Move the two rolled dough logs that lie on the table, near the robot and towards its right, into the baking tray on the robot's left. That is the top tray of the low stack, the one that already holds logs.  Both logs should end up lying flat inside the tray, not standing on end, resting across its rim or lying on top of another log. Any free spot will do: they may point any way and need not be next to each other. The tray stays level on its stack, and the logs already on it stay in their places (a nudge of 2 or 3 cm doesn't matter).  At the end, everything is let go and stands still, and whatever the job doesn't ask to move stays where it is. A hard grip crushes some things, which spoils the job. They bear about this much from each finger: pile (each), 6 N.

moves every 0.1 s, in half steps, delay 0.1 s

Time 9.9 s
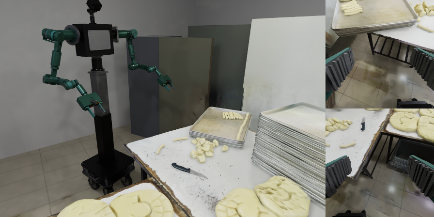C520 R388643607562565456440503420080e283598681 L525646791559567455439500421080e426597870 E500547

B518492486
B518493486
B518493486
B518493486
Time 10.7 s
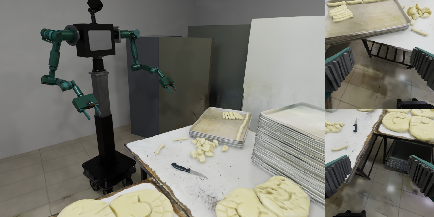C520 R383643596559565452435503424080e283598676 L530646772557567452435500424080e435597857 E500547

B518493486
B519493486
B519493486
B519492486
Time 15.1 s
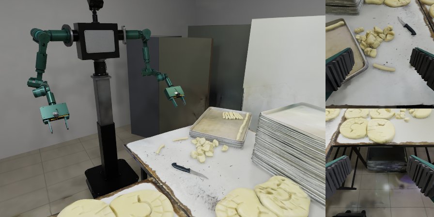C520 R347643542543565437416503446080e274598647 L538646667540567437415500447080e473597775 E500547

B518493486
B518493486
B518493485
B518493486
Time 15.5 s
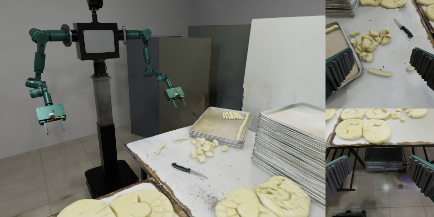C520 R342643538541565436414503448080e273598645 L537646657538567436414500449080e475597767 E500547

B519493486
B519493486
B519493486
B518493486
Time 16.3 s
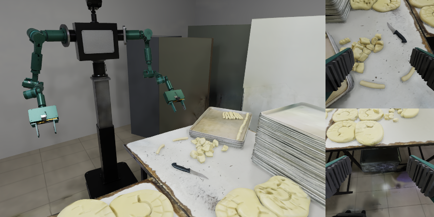C520 R334643529537565434412503453080e270598640 L535646638535567434411500454080e478597752 E500547

B519493486
B519493486
B519493486
B518493486
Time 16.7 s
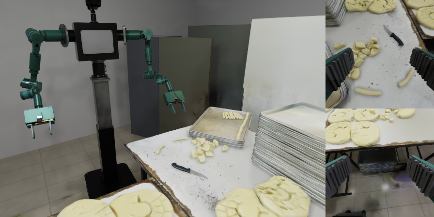C520 R329643525536565433410503456080e269598638 L534646628533567433410500456080e480597743 E500547

B518493486
B518493486
B518493486
B519493486
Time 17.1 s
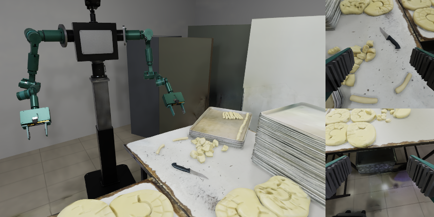C520 R325643521534565432409503458080e267598635 L532646619531567432409500459080e481597735 E500547

B519493486
B519493486
B519493486
B518493486
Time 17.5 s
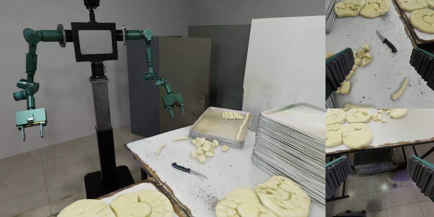C520 R320643517532565431408503460080e266598633 L530646609529567431408500461080e482597727 E500547

B518493486
B518493486
B519493486
B519493486
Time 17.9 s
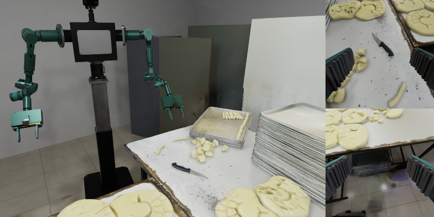C520 R315643514530565430407503463080e264598631 L527646600527567431407500464080e483597719 E500547

B519493486
B519493486
B518493486
B518493486
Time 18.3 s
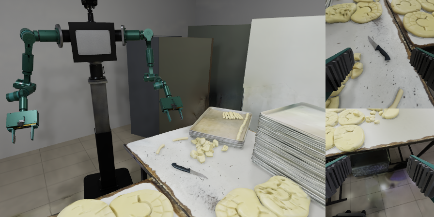C520 R310643510528565429406503465080e262598628 L525646590525567430406500466080e484597711 E500547

B518493486
B519493486
B519493486
B519493486
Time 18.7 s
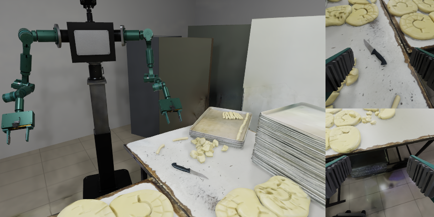C520 R305643507526565429405503468080e260598626 L522646581524567429405500469080e484597703 E500547

B519493486
B519493486
B518493486
B518493486
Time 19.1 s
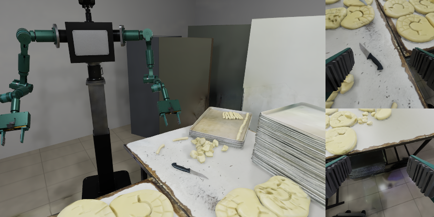C520 R300643503524565428404503471080e259598624 L518646572522567429404500471080e484597694 E500547

B514495490
B509497494
B505499497
hold
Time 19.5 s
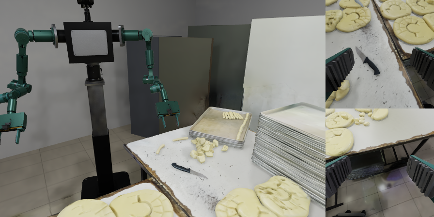C520 R297643501523565427404503472080e257598622 L516646565520567428404500473080e484597688 E500547

hold
hold
E740527
E740527
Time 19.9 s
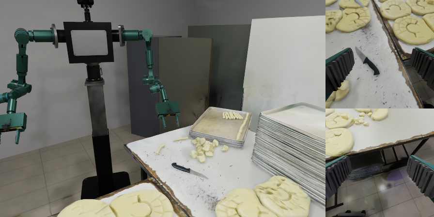C520 R296643501523565427404503473080e257598622 L516646565520567428404500473080e484597688 E506547

E697511
E627501
E555500
E512500
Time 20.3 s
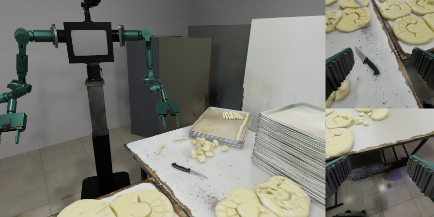C520 R296643501523565427404503473080e257598622 L516646565520567428404500473080e484597688 E546552

hold
hold
L494506516507504501480
L488510530515510499480
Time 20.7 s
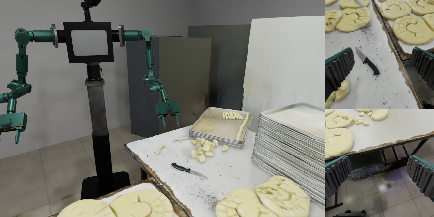C520 R296643501523565427404503473080e257598622 L515647565519567429403500474076e485597688 E548552

L477518553526516498488
L471526572533522499500
L468528580538524499500
L467528583540524500500
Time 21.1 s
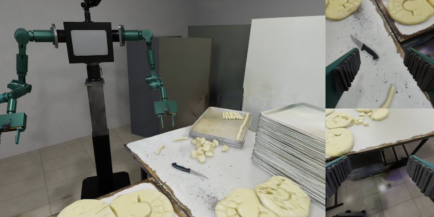C520 R296643501523565427404503473080e257598622 L509652577511581442401505487062e491595691 E548552

L464528582540526500500
L465528584539526499500
L467526583539524499500
L467526583540524500500
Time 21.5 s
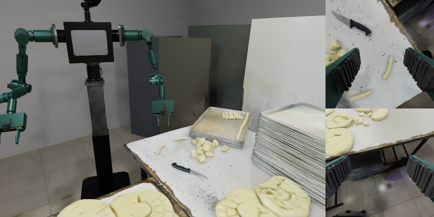C520 R296643501523565427404503473080e257598622 L502658596503595467400506508061e498593690 E548552

L467526578538524499500
L467524574536524500500
L475518554527518500500
L484510537518512500500
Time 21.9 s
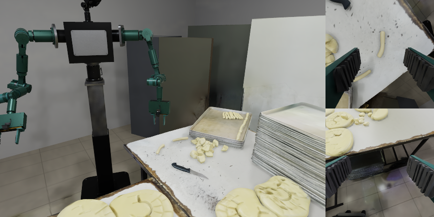C520 R296643501523565427404503473080e257598622 L495663611499600493404501526061e500593686 E548552

L494506519509506500500
L497502504
hold
hold
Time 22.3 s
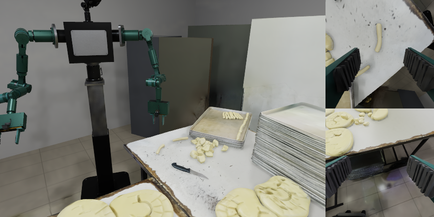C520 R296643501523565427404503473080e257598622 L493664615499600499405499530061e500593684 E548552

hold
R502514499e502514499 L500514500e500514500
R500528500e502528499 L501528502e500528500
R500534500e500536500 L500536500e500536500
R500536500e500536500 L500536500e500536500
R500536500e500536500 L500536500e500536500
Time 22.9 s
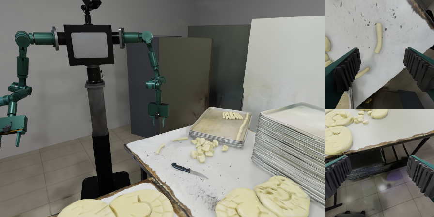C520 R296648500523565427404503473080e257603622 L493669615499600499405499530061e500598684 E548552

R500536500e500536500 L500536500e500536500
R500536500e500536500 L500536500e500536500
R500536500e500536500 L500536500e500536500
R500534500e500534500 L500534500e500536500
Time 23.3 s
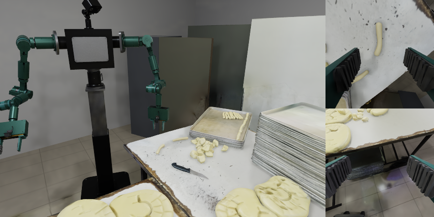C520 R296655500523565427404503473080e257610622 L493676615499600499405499530061e500605684 E548552

R500534500e500534500 L500534500e500534500
R500534500e500536500 L500536500e500536500
R500536500e500536500 L500536500e500536500
R500536500e500536500 L500536500e500536500
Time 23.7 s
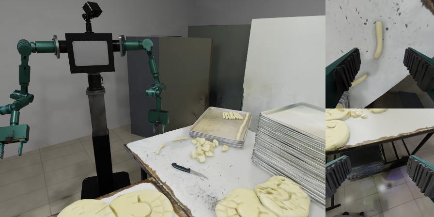C520 R296662500523565427404503473080e257617622 L493683615499600499405499530061e500612684 E548552

R500536500e500536500 L500536500e500536500
R500536500e500536500 L500536500e500536500
R500536500e500534500 L500536500e500536500
R500536500e500534500 L500536500e500534500
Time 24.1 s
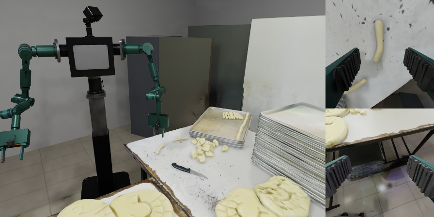C520 R296669500523565427404503473080e257624622 L493690615499600499405499530061e500619684 E548552

R500536500e500536500 L500534500e500536500
R500534500e500536500 L500534500e500536500
R500534500e500536500 L500536500e500536500
R502536499e500536500 L500536500e500536500
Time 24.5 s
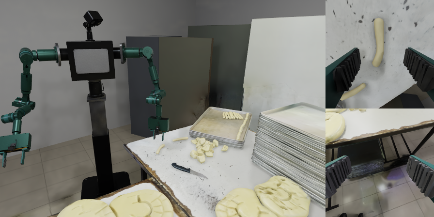C520 R296676500523565427404503473080e257631622 L493697615499600499405499530061e500626684 E548552

R500536500e500536500 L500536500e500536500
R500524500e500522500 L500524500e500524500
R500512500e500510500 L500512500e500510500
R500506500e500506500 L500506500e500506500
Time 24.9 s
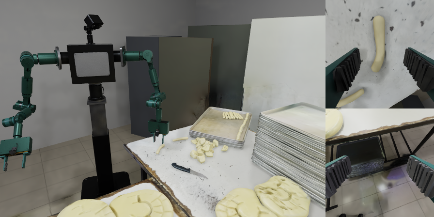C520 R296681500523565427404503473080e257636622 L494703615499600500405499530061e500631684 E548552

R500504500e500508500 L500506500e500508500
R500506500e500510500 L500506500e502510499
R500506500e500512500 L500504500e502512499
R502506499e500508500 L500506500e500508500
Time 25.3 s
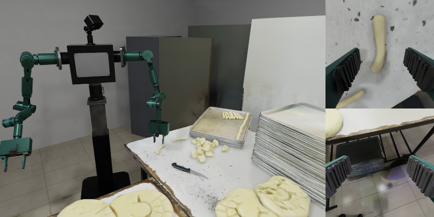C520 R296682500523565427404503473080e257637622 L494704615499600500405499531061e500632684 E548552

R500506500e500506500 L500506500e500506500
R500506500e500508500 L500506500e502508499
R500506500e500510500 L500506500e502510499
R500504500e500512500 L500504500e502512499
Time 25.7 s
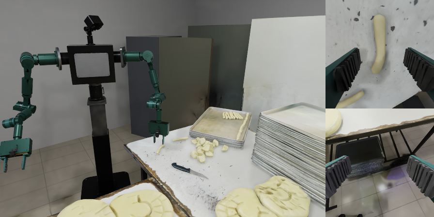C520 R296683500523565427404503473080e257638622 L494705615499600500405499530061e500633684 E548552

R500506500e500510500 L500506500e500510500
R500506500e500506500 L500506500e500506500
R500506500e499508498 L500506500e502508499
R500504500e499510498 L500506500e502510499
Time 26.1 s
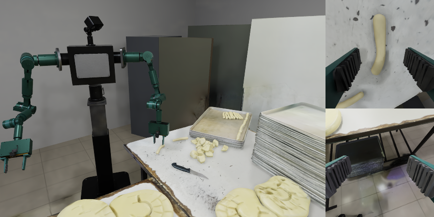C520 R296684500523565427404503473080e257639622 L494706615499600500405499530061e500634684 E548552

R500504500e499512498 L500506500e502512499
R502506499e500510500 L500506500e502510499
R500506500e500508500 L500504500e502506499
R500506500e500510500 L500506500e502508499
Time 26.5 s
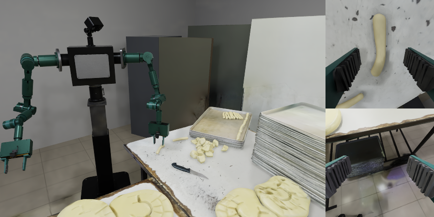C520 R296685500523565427404503473080e257640622 L494707615499600499405499530061e500635684 E548552

R500506500e500510500 L499506498e502510499
R500504500e500506500 L500504500e500506500
Re500502500 Le500502500
Re498502501 Le500502500
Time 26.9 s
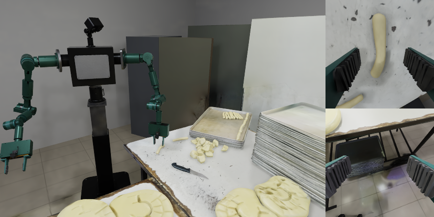C520 R296686500523565427404503473080e257641622 L494707615499600499405499531061e500636685 E548552

Re500502500 Le500502500
Re500502500 Le500502500
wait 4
L504514507500500500495
L508528516499502498495
L507536519499504498494
L505538515500504500494
L504534507502502499494
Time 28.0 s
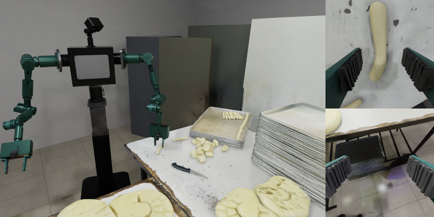C520 R296686500523565427404503473080e257641622 L494713617499600499405500532055e499636687 E548552

L501530502500500500494
L500516500500500500494
L500504500500500500494
L500502500500500500494
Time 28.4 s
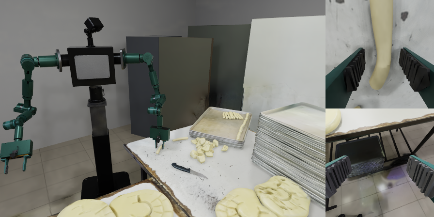C520 R296686500523565427404503473080e257641622 L495717618500600499405500532047e499636688 E548552

L500502500500500500494
L500500500500500500494
L500500500500500500494
L500500500500500500494
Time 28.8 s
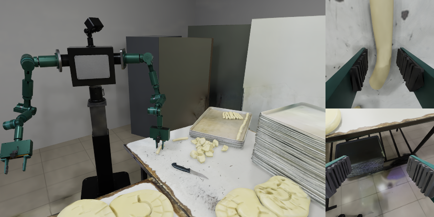C520 R296686500523565427404503473080e257641622 L496718618500600500405500532039e499636688 E548552

L500500500500500500494
L500502500500500500494
L500502500500500500494
L500500500500500500494
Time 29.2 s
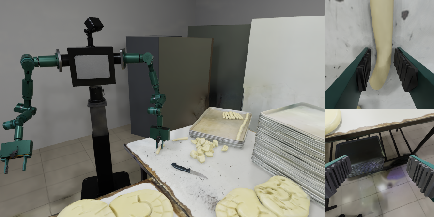C520 R296686500523565427404503473080e257641622 L496718618500600500405500532032e499636688 E548552

L500500500500500500494
L500500500500500500494
L500502500500500500494
L500502500500500500494
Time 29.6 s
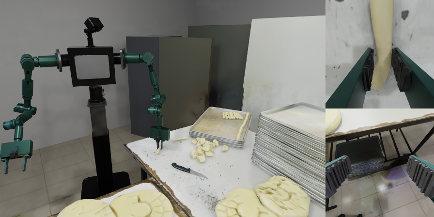C520 R296686500523565427404503473080e257641622 L496718618500600500405500532025e499636688 E548552

L500500500500500500494
L500500500500500500494
L500500500500500500495
L500500500500500500507
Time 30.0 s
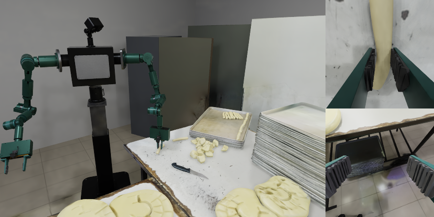C520 R296686500523565427404503473080e257641622 L496718618500600500405500532022e499636688 E548552

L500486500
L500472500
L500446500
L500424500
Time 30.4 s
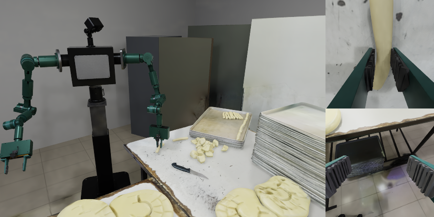C520 R296686500523565427404503473080e257641622 L495713619500600500406500533022e500636688 E548552

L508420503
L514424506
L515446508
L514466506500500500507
